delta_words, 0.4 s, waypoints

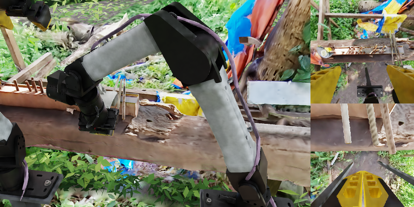R -142 469 534, 8 93 37, 99 -3 -14, 0. L -352 205 670, 6 88 46, 99 1 -14, 94. Camera 516, 0 57 82, 100 0 0

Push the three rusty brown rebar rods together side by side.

R left 5 up 14 away 12 tipaway 3 cw 1 tipleft 2 L right 0
